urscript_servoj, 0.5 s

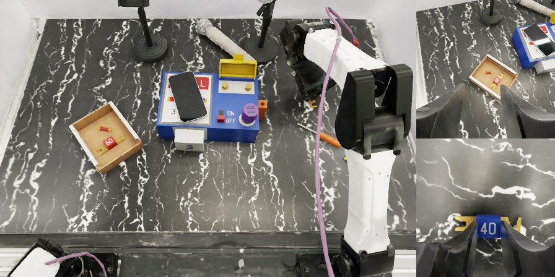R joints 10 139 113 -66 40 92, 471 -305 25, 10 -63 -77, -99 -15 0, 28. L joints 54 59 88 -76 64 42, 213 361 381, 91 -28 -31, -29 -96 4, 42. Camera -2 1 717, 42 0 -91, 0 -100 0
servoj([0.1696, 2.4192, 1.9779, -1.1506, 0.6907, 1.6011]) # right
rq_move(177) # right
servoj([0.9509, 1.0361, 1.5388, -1.3312, 1.1219, 0.7273]) # left
rq_move(136) # left

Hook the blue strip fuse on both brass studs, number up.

servoj([0.1675, 2.4197, 1.9867, -1.1570, 0.6907, 1.5991]) # right
rq_move(255) # right
rq_move(135) # left
